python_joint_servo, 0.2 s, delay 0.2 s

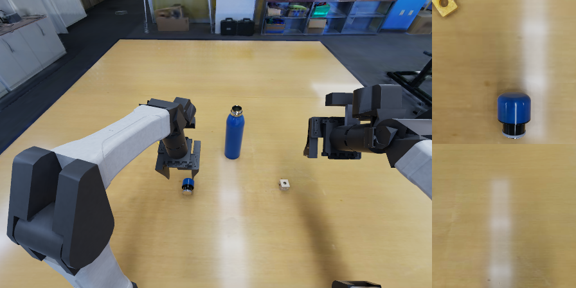R joints -1 73 70 -42 -1 1, 330 -252 213, 71 1 -71, -1 -100 -2, 74. L joints -18 102 86 -63 -4 -16, 319 149 117, 21 1 -98, -1 -100 -1, 73. Camera -14 43 617, 69 -1 -73, -1 -100 1
right.servo_j([-0.013, 1.265, 1.218, -0.736, -0.018, 0.009])
right.gripper.move(0.074)
left.servo_j([-0.306, 1.784, 1.507, -1.097, -0.075, -0.286])
left.gripper.move(0.073)

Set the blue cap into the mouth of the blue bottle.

left.servo_j([-0.323, 1.842, 1.521, -1.124, -0.053, -0.306])
